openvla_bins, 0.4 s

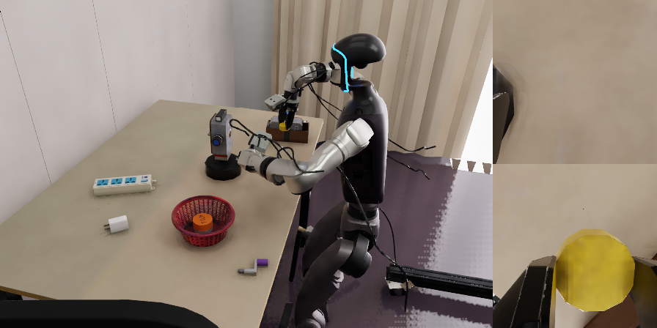R 138 -142 1503, -16 89 43, -50 -45 74, 36. L 44 -10 1307, 22 1 98, 91 35 -21, 81. Camera 756, 0 -86 -51

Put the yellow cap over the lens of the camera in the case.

134 92 154 126 159 155 0 128 128 128 128 128 128 255
